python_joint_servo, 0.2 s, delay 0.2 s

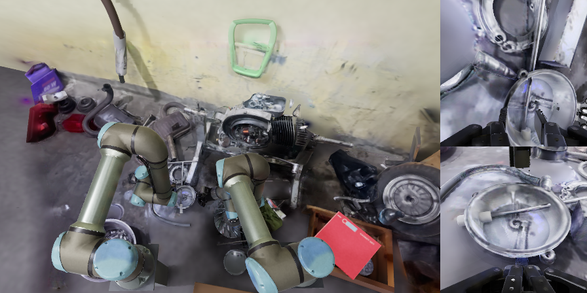R joints 105 13 83 -207 -49 -239, 435 130 15, 9 70 -70, 99 -13 0, 0. L joints 80 -7 110 -198 -111 -194, 450 267 85, 1 -37 -93, 5 -93 37, 36. Camera -114 -8 1547, 52 -1 -85, -1 -100 0
right.servo_j([1.835, 0.226, 1.449, -3.608, -0.858, -4.178])
right.gripper.move(0.000)
left.servo_j([1.389, -0.129, 1.921, -3.454, -1.936, -3.384])
left.gripper.move(0.036)

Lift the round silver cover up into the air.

left.servo_j([1.408, -0.125, 1.907, -3.440, -1.937, -3.365])
